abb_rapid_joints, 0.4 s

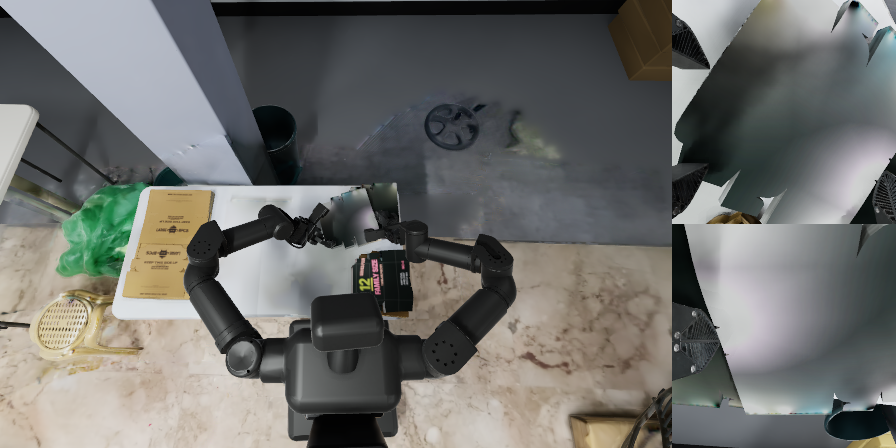R joints -82 -53 115 -110 -15 38 5, 547 -167 87, 61 25 -75, 74 14 65, 0. L joints 94 140 71 -97 105 41 12, 438 54 76, 14 -43 -89, -68 -70 23, 84. Camera 64 12 1314, 33 0 -94, 0 -100 0
T_ROB_R: MoveAbsJ [-82.2,-52.7,114.8,-109.8,-14.8,37.6,4.8], vmax, fine, tool0;
T_ROB_R: g_MoveTo 0.0;
T_ROB_L: MoveAbsJ [93.9,140.2,71.5,-97.1,105.1,40.9,11.7], vmax, fine, tool0;
T_ROB_L: g_MoveTo 84.3;

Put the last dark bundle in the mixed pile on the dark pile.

T_ROB_R: MoveAbsJ [-78.9,-56.4,109.8,-108.5,-15.4,36.4,5.2], vmax, fine, tool0;
T_ROB_L: MoveAbsJ [94.1,151.0,72.6,-84.4,97.5,38.4,-2.2], vmax, fine, tool0;
T_ROB_L: g_MoveTo 81.7;
